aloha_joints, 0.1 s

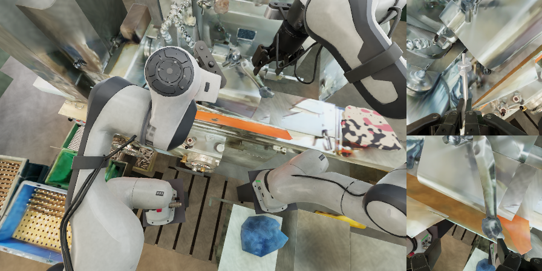R joints 32 -33 -14 -110 4 78 17, 331 -192 557, -5 18 -98, 6 -98 -18, 78. L joints -10 -55 -23 -132 -6 109 36, 314 73 554, 52 -4 -85, -77 -46 -45, 5. Camera -44 52 1059, 33 -2 -94, -10 -99 -2
[-0.166, -0.954, -0.396, -2.301, -0.106, 1.898, 0.622, 0.06, 0.553, -0.582, -0.241, -1.922, 0.061, 1.355, 0.297, 0.89]

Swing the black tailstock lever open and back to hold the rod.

[-0.166, -0.954, -0.396, -2.301, -0.106, 1.898, 0.622, 0.00, 0.568, -0.671, -0.206, -2.083, -0.096, 1.409, 0.156, 0.89]
